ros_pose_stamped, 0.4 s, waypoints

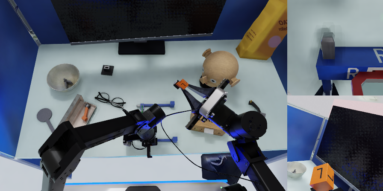R 286 -126 357, 63 76 18, 69 -65 33, 12. L 233 -50 15, -1 -26 -97, 100 -1 0, 8. Camera -4 -5 864, 46 -1 -89, -2 -100 0
right_pose: {position: {x: 0.2861, y: -0.1263, z: 0.3572}, orientation: {x: -0.525, y: -0.366, z: -0.740, w: 0.204}}
right_gripper: {position: 0.0118}
left_pose: {position: {x: 0.2335, y: -0.0504, z: 0.0150}, orientation: {x: 0.706, y: 0.696, z: -0.094, w: 0.090}}
left_gripper: {position: 0.0079}

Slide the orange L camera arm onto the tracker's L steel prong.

right_pose: {position: {x: 0.2861, y: -0.1263, z: 0.3572}, orientation: {x: -0.526, y: -0.366, z: -0.740, w: 0.205}}
right_gripper: {position: 0.0000}
left_pose: {position: {x: 0.2368, y: -0.0449, z: 0.0604}, orientation: {x: 0.737, y: 0.665, z: -0.063, w: 0.104}}
left_gripper: {position: 0.0000}
